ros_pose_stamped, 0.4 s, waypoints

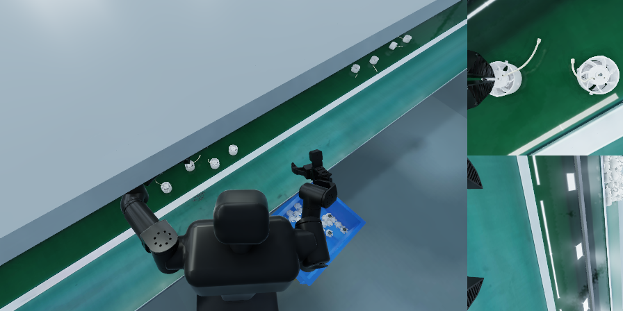R 479 -343 148, 80 20 -57, 27 -96 4, 94. L 549 241 62, 0 0 -100, -100 0 0, 2. Camera -186 39 1308, 52 -3 -85, -5 -100 1
right_pose: {position: {x: 0.4785, y: -0.3428, z: 0.1479}, orientation: {x: -0.876, y: -0.129, z: -0.463, w: 0.046}}
right_gripper: {position: 0.0943}
left_pose: {position: {x: 0.5490, y: 0.2407, z: 0.0621}, orientation: {x: -0.708, y: 0.707, z: -0.002, w: 0.001}}
left_gripper: {position: 0.0022}

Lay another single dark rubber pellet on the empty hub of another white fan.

right_gripper: {position: 0.0944}
left_pose: {position: {x: 0.5492, y: 0.2353, z: 0.0556}, orientation: {x: -0.707, y: 0.707, z: -0.003, w: 0.001}}
left_gripper: {position: 0.0000}
